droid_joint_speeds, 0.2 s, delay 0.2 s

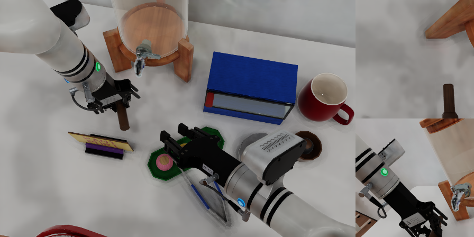R joints 6 92 -142 -104 -149 -4 209, 328 1 174, 55 75 -35, 60 -66 -46, 36. L joints -69 -80 153 68 86 55 -250, 404 127 108, 11 -19 -97, 40 -89 22, 17. Camera 115 -27 754, 39 5 -92, 12 -99 0

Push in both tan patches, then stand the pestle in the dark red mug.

[0.00, 0.00, 0.00, 0.00, 0.00, 0.00, 0.00, 0.39, -0.12, 0.03, -0.04, 0.13, -0.08, 0.07, -0.81, 0.94]
